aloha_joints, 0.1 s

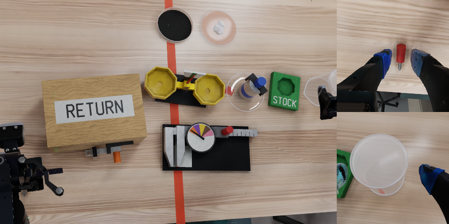R joints 24 38 -7 29 22 33 -1, 378 -371 76, 78 8 -62, 11 -99 0, 89. L joints 0 -40 6 67 -43 -4 67, 190 330 16, -1 0 -100, 11 -99 0, 25. Camera 152 207 873, 20 -20 -96, -4 -98 20
[0.004, -0.693, 0.112, 1.177, -0.744, -0.062, 1.172, 0.28, 0.413, 0.661, -0.129, 0.512, 0.377, 0.576, -0.020, 0.98]

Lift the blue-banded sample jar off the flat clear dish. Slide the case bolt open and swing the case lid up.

[0.001, -0.690, 0.114, 1.172, -0.738, -0.069, 1.169, 0.29, 0.417, 0.664, -0.133, 0.504, 0.373, 0.581, -0.010, 0.99]
